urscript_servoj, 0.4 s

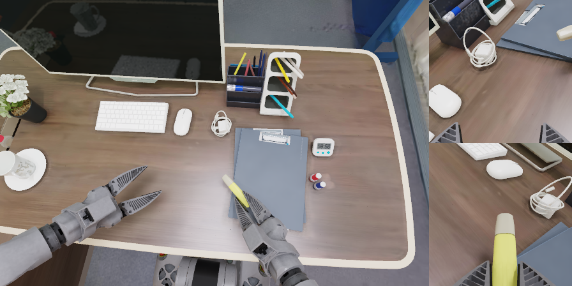R joints -63 -43 -28 -112 17 -48 23, 406 -102 108, 67 45 -59, 70 -64 31, 23. L joints 60 45 18 -107 -6 47 -48, 419 173 157, 61 -47 -64, -76 -58 -31, 75. Base. Camera 348 -80 787, 31 11 -94, 12 -99 -8
servoj([-1.1070, -0.7510, -0.4828, -1.9531, 0.2989, -0.8364, 0.4062]) # right
rq_move(206) # right
servoj([1.0454, 0.7771, 0.3132, -1.8643, -0.0981, 0.8154, -0.8301]) # left
rq_move(97) # left
set_base([0.000, 0.000, 0.0000])

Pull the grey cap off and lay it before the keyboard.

servoj([-0.9572, -0.7865, -0.6911, -1.7651, 0.1546, -0.4082, 0.6356]) # right
rq_move(237) # right
servoj([1.0514, 0.9082, 0.3568, -1.8196, -0.0638, 0.4304, -0.9618]) # left
rq_move(131) # left
